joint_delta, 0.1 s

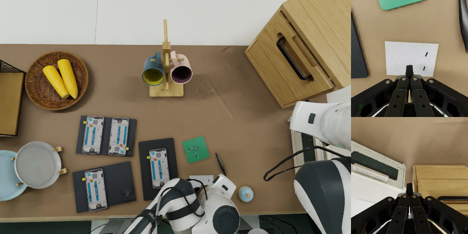R joints 5 -10 3 -109 -18 104 -107, 536 -373 330, 16 -30 -94, 87 49 0, 0. L joints -38 14 -25 -119 8 132 -68, 300 -110 44, 2 -1 -100, 5 -100 1, 1. Camera 468 28 873, 16 -4 -99, -2 -100 3

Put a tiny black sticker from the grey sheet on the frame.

R500500500500500500500499 L552399512403430497595499
